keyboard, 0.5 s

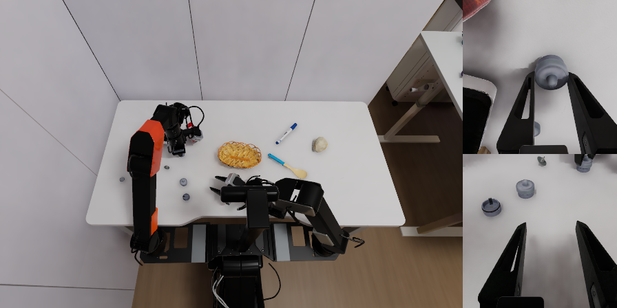R -55 881 369, -88 20 43, 43 0 90, 44. L -207 912 525, 1 100 0, 25 0 -97, 29. Camera 937, 1 87 49, 100 -1 0

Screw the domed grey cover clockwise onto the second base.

L> w1 x29
